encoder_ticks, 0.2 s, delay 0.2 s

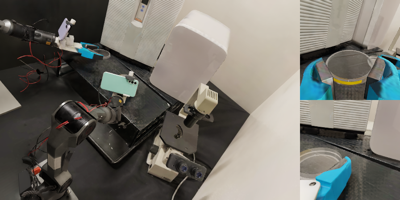R joints 10 93 -44 -40 -40 160, 499 -81 25, 84 50 -19, 51 -86 -1, 99. L joints 0 79 -42 60 -39 70, 462 101 89, 82 -55 -13, -52 -83 22, 96. Camera -169 -514 702, 68 27 -68, 61 -72 33
2165,3105,1544,1591,1595,3870,99,2044,2943,1565,2731,1602,2843,96

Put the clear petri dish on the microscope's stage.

2153,2990,1626,1792,1649,3736,94,1970,2838,1654,2514,1736,2915,92
